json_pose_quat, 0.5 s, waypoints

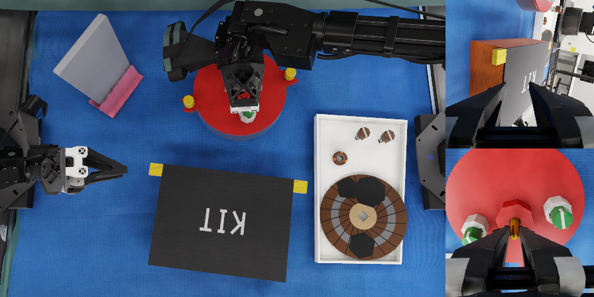R 126 -26 120, 0 0 -100, 100 5 0, 9. L -36 182 135, 10 -87 -48, 6 -47 88, 25. Camera -141 -7 792, 21 2 -98, 1 -100 -2
{"right": {"position": [0.126, -0.026, 0.120], "rotation": [0.002, 0.689, 0.725, -0.001], "gripper": 0.009}, "left": {"position": [-0.036, 0.182, 0.135], "rotation": [0.511, 0.858, 0.054, 0.028], "gripper": 0.025}}

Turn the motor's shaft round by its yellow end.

{"right": {"rotation": [0.001, 0.967, 0.253, -0.001], "gripper": 0.000}, "left": {"position": [-0.038, 0.182, 0.134], "rotation": [0.511, 0.857, 0.057, 0.030], "gripper": 0.026}}
